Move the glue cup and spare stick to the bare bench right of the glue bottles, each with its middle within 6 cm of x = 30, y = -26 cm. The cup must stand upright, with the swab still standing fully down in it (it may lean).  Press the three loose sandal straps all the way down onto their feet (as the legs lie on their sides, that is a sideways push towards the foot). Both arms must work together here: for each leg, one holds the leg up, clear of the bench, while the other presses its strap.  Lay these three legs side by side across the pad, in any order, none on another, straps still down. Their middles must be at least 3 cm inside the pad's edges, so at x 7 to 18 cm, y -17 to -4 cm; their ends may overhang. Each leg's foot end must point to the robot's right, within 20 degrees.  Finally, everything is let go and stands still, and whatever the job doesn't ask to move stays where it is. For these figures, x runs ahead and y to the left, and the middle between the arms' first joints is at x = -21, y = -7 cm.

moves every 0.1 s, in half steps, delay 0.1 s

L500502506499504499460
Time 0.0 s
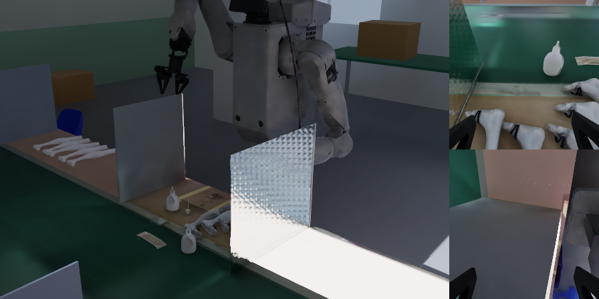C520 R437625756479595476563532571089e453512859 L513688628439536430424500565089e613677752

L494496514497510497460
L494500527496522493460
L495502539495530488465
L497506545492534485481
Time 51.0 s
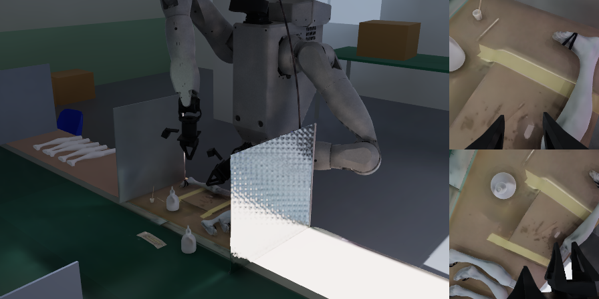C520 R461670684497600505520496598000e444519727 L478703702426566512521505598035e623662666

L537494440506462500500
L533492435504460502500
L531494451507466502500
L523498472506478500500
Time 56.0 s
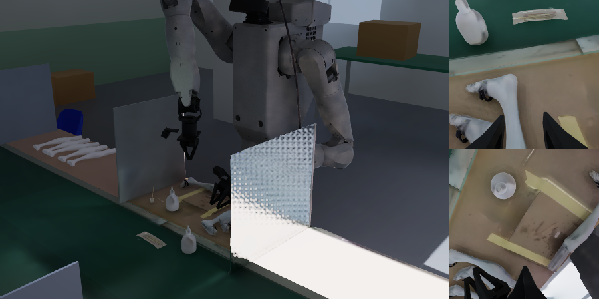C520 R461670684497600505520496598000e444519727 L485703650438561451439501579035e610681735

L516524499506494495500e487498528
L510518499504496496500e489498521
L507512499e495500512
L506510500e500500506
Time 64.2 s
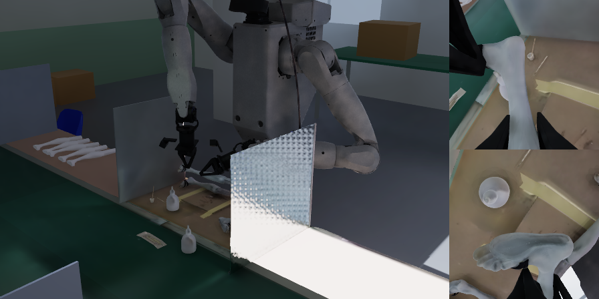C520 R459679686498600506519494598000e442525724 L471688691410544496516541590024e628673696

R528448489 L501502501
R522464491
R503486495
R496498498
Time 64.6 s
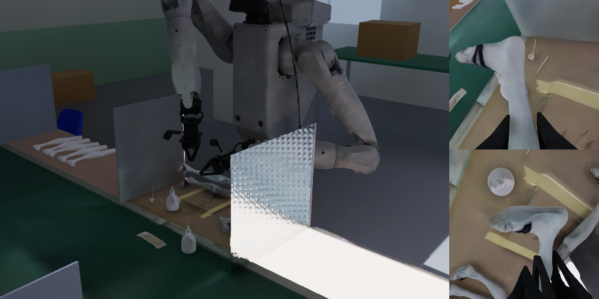C520 R463671684497600505519496598000e444520726 L471688691410544496516541590024e628673696

hold
hold
hold
L500506508503504497490
L501512516503508495490
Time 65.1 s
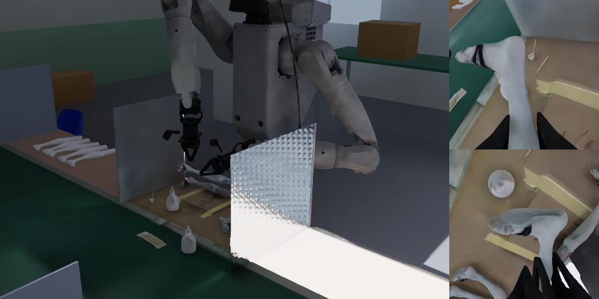C520 R462672684497600505519496598000e444520726 L471688691411545496517541590024e628673695

L501522528508516488490
L502530538511524482490
L501534540512528481490
L498534534512528481490
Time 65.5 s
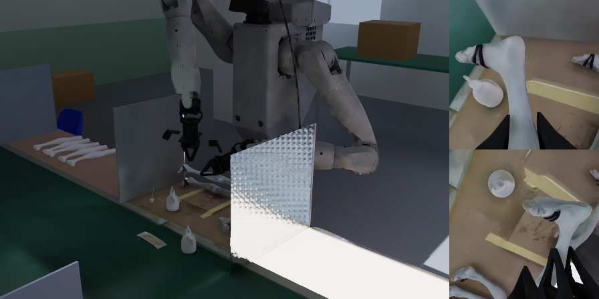C520 R462671684497600505520496598000e444520726 L472692699416552512533532589024e626672691

L498534531513530478490
L497530530511530479490
L496530522510528481490
L496534520510528481490
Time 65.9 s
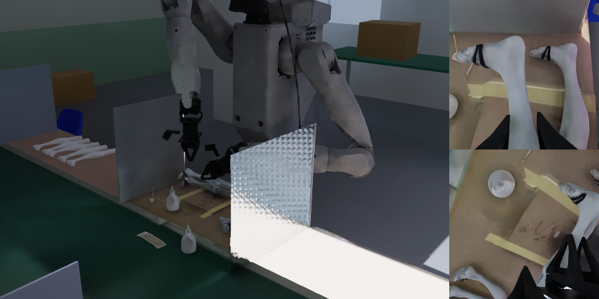C520 R462671684497600505520496598000e444520726 L472700708430562535555517581024e619672683

L495546512506520486490
L493554507503512492490
L494556505503506497490
L498556507
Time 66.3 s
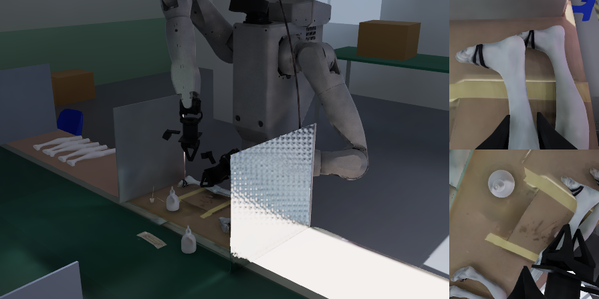C520 R462671684497600505520496598000e444520726 L472710710441567545566508575024e613672678

L497536503
L500522503
L501510504500500500514
L500504506500500500506
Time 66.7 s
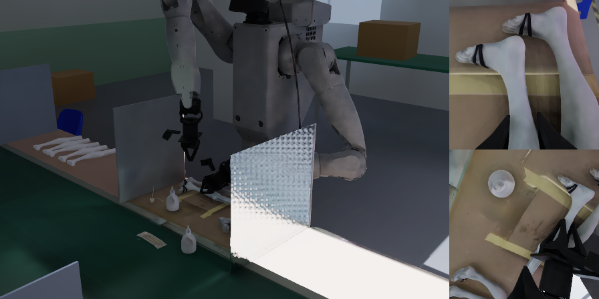C520 R462671684497600505520496598000e444520726 L472715710441567546567508574024e612673679

L501506504501500499505
L501504504
L501504504
L501504504
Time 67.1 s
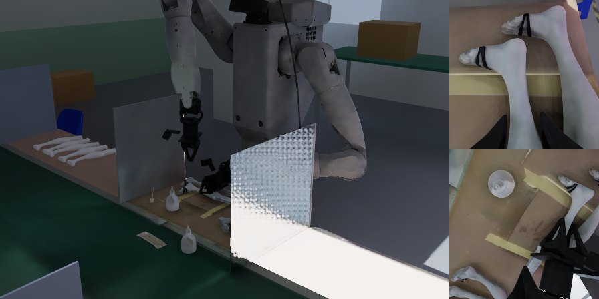C520 R462671684497600505520496598000e444520726 L472716710441567546567508574030e612673679

L501504504
L501488501
L501470501
L504460496
L508452491501496501500
L522460467503488503506
L531468459505484503506
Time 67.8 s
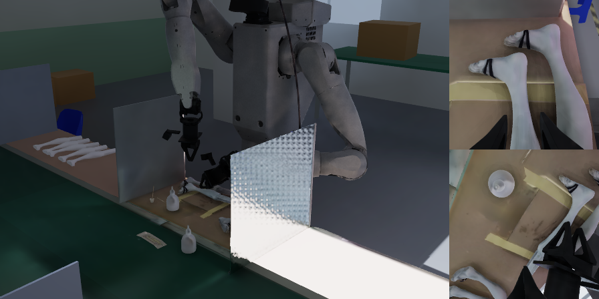C520 R462671684497600505520496598000e444520726 L472708710440565546565508575031e614672679

L537484467507486502500
L533488476506488500500
L524488482504490502500
L519488486504492502500
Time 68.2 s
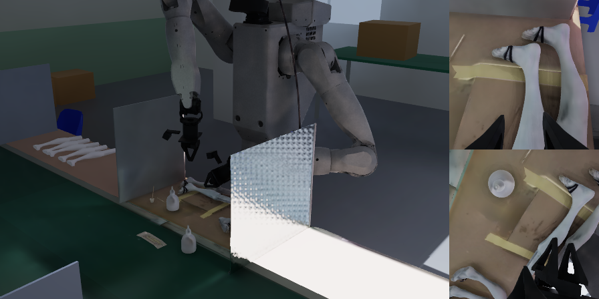C520 R462671684497600505520496598000e444520726 L477704703434563542557505582035e622670680

L516492485503494500500
L515494487503496500500
L512494487501496501500
L511494488501494501500
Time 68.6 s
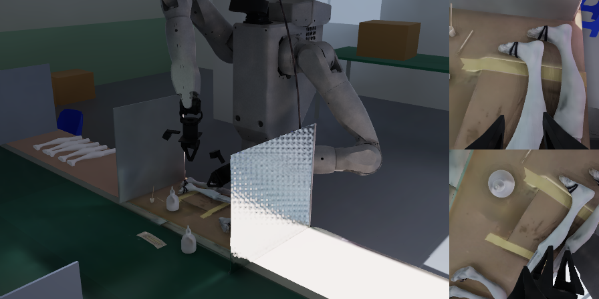C520 R462671684497600505520496598000e444520726 L480703700432562540554504584035e626669681

L512494489
L510494491501496501500
L506496492
L503496497
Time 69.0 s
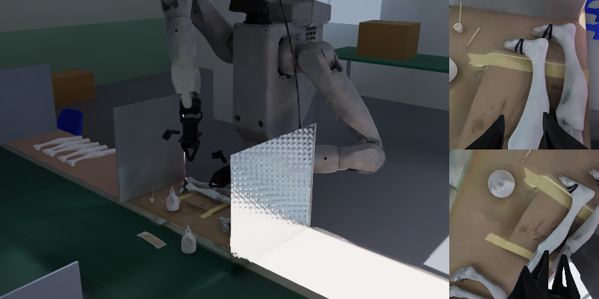C520 R462671684497600505520496598000e444520726 L482702698430561538551504586035e628668682

L501496501
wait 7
L500500497e500500503
L496498490501494501500e501504510
L491496478501486501500e503510524
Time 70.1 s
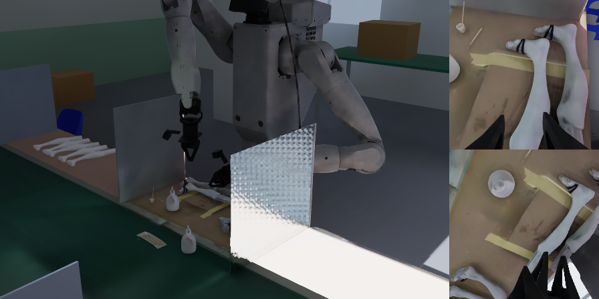C520 R462671684497600505520496598000e444520726 L482701697430561538550504587035e629668682

L489492467503480503500e502514538
L489492461504476504500e503518551
L494494454505472503500e504520561
L503500446506468500500e505518568
